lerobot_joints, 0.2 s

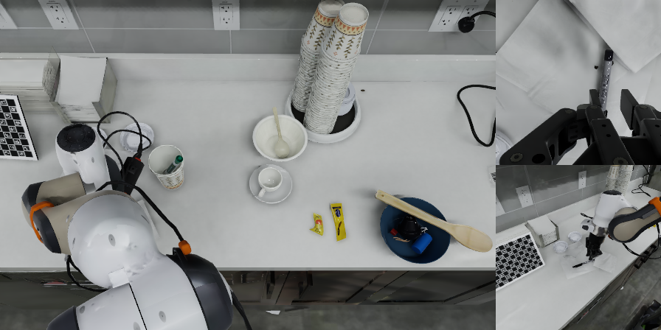R joints 6 20 23 -119 1 144 -48, 538 307 56, 4 18 -98, -96 28 2, 25. Camera 122 -73 1075, 46 -1 -89, 0 -100 1
{"j1.pos": 5.5, "j2.pos": 20.1, "j3.pos": 22.7, "j4.pos": -118.6, "j5.pos": 1.5, "j6.pos": 144.1, "j7.pos": -47.7, "grip.pos": 29}

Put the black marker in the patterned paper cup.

{"j1.pos": 5.7, "j2.pos": 21.0, "j3.pos": 22.3, "j4.pos": -120.6, "j5.pos": 0.4, "j6.pos": 147.6, "j7.pos": -48.5, "grip.pos": 30}
